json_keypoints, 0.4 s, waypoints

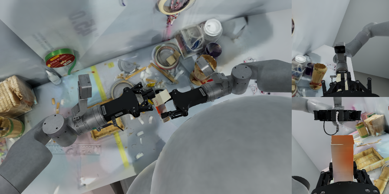R 235 -27 169, -2 100 3, 92 3 -40, 38. L 269 5 265, 6 -100 7, -90 -2 44, 5. Camera 118 71 905, 22 -8 -97, -33 -94 0
{"right": {"points": [237.3, -146.6, 166.2, 208.1, -27.5, 180.9, 261.7, -25.8, 157.8]}, "left": {"points": [261.8, 124.9, 256.8, 257.5, 5.0, 270.2, 279.6, 5.6, 259.4]}}

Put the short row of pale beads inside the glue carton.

{"right": {"points": [237.1, -146.5, 166.1, 225.5, -26.9, 173.2, 243.8, -26.3, 165.2]}, "left": {"points": [256.3, 111.3, 252.7, 256.6, -7.9, 269.1, 274.3, -7.5, 259.8]}}
